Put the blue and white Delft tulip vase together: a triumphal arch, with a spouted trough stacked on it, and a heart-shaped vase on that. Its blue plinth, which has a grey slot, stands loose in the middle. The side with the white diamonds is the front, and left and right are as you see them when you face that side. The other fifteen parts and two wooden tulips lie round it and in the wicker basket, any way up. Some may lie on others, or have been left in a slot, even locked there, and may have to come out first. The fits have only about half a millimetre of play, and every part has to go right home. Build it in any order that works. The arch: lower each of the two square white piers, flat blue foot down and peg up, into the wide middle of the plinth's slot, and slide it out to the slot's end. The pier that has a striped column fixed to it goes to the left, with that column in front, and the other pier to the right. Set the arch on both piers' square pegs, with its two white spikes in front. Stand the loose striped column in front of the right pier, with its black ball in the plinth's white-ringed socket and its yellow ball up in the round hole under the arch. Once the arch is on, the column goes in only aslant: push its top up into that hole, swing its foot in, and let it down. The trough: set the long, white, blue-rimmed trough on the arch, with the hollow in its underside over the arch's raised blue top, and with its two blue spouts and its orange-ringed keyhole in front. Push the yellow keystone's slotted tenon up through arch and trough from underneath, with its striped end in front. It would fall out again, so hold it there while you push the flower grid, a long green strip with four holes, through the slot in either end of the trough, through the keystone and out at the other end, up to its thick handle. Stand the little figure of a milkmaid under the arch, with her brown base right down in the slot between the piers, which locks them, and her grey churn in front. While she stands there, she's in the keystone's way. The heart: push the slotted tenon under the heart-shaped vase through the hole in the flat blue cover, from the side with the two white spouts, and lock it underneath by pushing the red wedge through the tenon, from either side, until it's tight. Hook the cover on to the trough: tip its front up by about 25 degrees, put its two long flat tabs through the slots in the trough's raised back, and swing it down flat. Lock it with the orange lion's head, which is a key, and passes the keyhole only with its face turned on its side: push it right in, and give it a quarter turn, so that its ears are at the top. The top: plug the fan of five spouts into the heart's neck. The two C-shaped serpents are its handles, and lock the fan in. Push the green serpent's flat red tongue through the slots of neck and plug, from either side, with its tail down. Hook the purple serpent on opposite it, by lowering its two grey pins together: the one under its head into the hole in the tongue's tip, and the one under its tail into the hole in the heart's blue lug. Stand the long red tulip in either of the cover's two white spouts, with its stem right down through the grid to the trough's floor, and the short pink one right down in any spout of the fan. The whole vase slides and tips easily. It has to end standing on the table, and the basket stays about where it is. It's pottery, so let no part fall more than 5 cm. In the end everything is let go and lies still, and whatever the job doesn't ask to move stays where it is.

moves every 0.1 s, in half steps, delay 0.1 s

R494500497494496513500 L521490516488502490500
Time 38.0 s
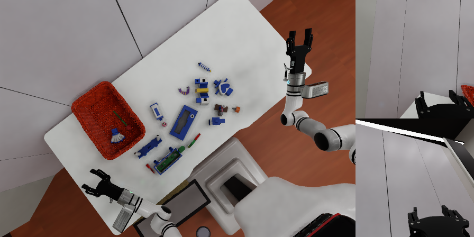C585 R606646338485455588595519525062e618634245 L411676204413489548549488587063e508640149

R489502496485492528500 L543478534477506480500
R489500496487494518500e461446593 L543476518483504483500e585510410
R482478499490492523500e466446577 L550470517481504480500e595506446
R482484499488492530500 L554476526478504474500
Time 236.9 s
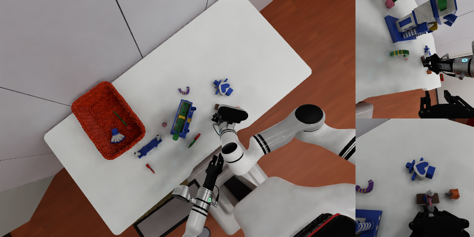C585 R548701271510587548598500480016e585615256 L542684226540540583535410527039e524631110

R498500498500500500486
R498484498
R498466498
R498446502
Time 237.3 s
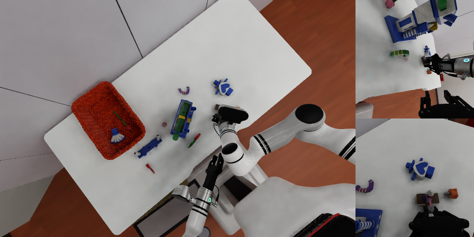C585 R548699270510588547598500480016e585615256 L542684226540540583535410527039e524631110

R499434504
R499460504
R499488506e494486509
Re495490505
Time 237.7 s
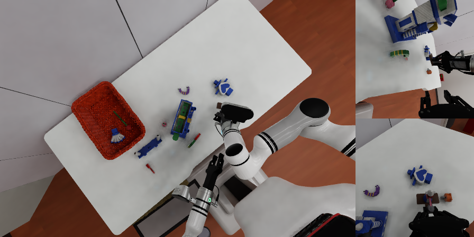C585 R548690270510588547598500479016e584611259 L542684226540540583535410527039e524631110

R498498502
hold
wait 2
R491500494496484499490
R482502489494468499490
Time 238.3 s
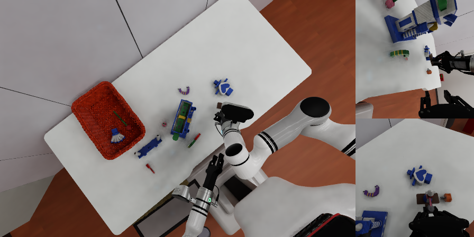C585 R548690270509588547598500482016e584610260 L542684226540540583535410527039e524631110

R481504491492466499490
R483504491492466499490
R483502491494466501490
R483504491494466501490
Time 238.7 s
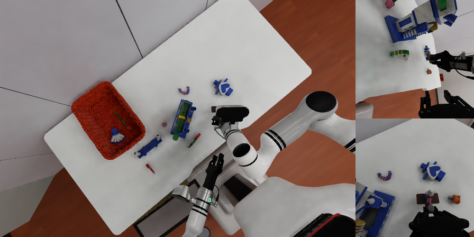C585 R544691267498590543600499508016e586608263 L542684226540540583535410527039e524631110

R483504491496466499490
R483502491496466499490
R482502489496464501490
R483502493498466502490
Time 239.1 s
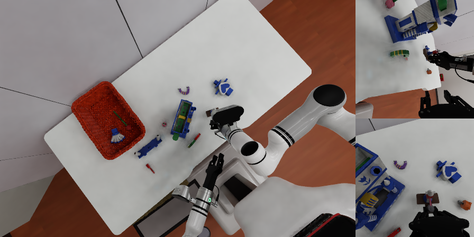C585 R540692265487592538594499535016e590606267 L542684226540540583535410527039e524631110

R483504491500466502490
R481502491499464504490
R481502491499464504490
R481502493501466504490
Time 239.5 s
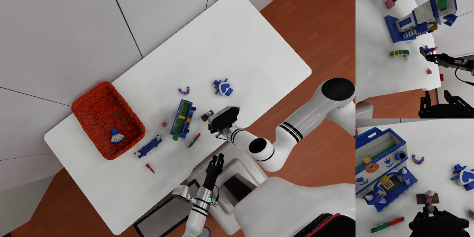C585 R536692262476592532581501559016e594604270 L542684226540540583535410527039e524631110

R481502491501466504490
R481502491503466505490
R481502493505466505490e523502508
R482502489505464505490e525504509
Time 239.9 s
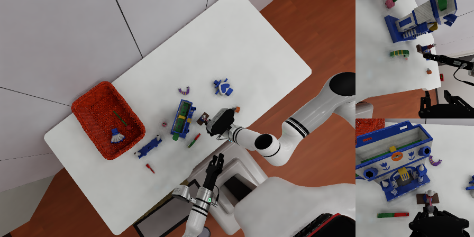C585 R532693260466590526562502578016e597602273 L542684226540540583535410527039e524631110

R484504489503466507490
R483504491505466507490
R474504497505472505490
R467504500503478505490
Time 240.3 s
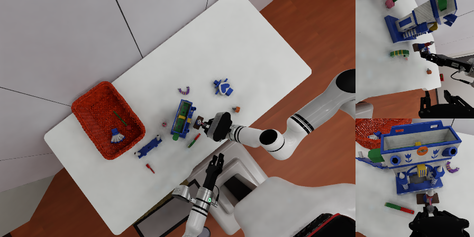C585 R528694257456588518540501592016e601601275 L542684226540540583535410527039e524631110

R469502505503484505490
R479504506502492502490
R481502507
R483502503
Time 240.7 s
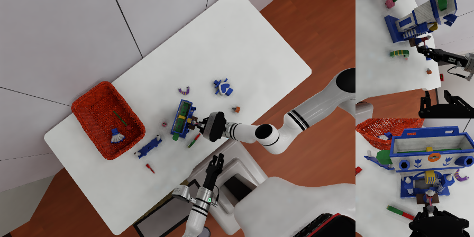C585 R523695258453587515531500595016e600600275 L542684226540540583535410527039e524631110

R484502499
R484502501
R484502501
R486502499
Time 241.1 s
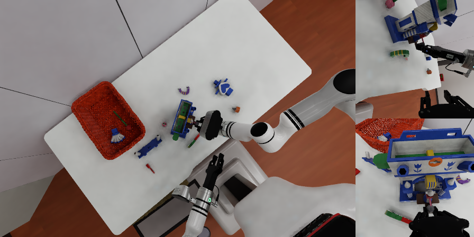C585 R520696259453587515531500595016e598600274 L542684226540540583535410527039e524631110

R492500497
R496498497
R496498497
hold
Re503510496
Re503510496
